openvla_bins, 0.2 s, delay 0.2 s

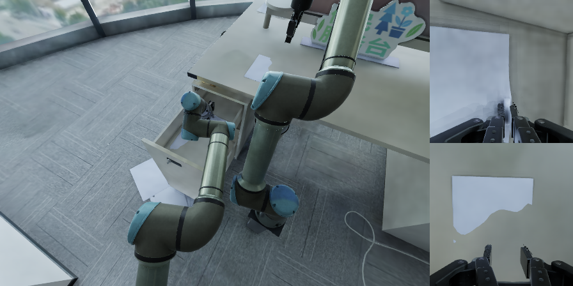R 326 -460 805, 1 52 85, 47 -75 45, 40. L -18 -155 1034, 26 3 96, 39 -92 -8, 9. Camera 1365, 0 -52 -85

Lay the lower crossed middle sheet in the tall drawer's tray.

128 128 128 128 128 128 117 128 128 128 128 128 128 9
